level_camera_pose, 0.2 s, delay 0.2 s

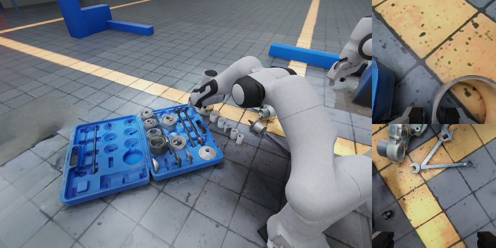R 746 447 829, -1 100 -1, 88 1 47, 78. L 104 707 977, -9 96 26, 96 0 29, 21. Camera 759, 0 66 75, 100 0 0
R686612457499600499588501547078 L526677494491596526596500529021

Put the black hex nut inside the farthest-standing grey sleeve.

L528667493492596526597501526021
